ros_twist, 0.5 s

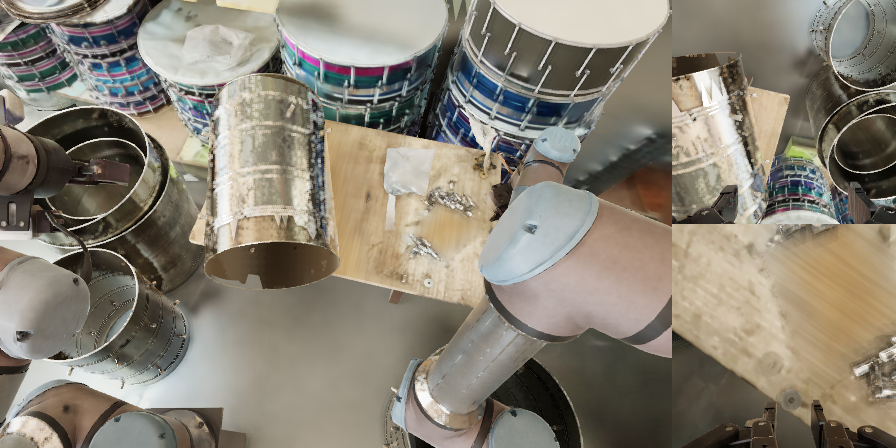R 502 -430 51, 0 0 -100, 94 34 0, 31. L 373 360 433, 49 -1 -87, 1 100 -1, 87. Camera 4 -4 954, 48 -1 -88, -1 -100 1

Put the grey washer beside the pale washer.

right_twist: {linear: {x: 0.000, y: -0.001, z: -0.032}, angular: {x: 0.00, y: 0.00, z: 0.00}}
right_gripper: {position: 0.030}
left_twist: {linear: {x: 0.000, y: 0.000, z: 0.000}, angular: {x: 0.00, y: 0.00, z: 0.00}}
left_gripper: {position: 0.088}
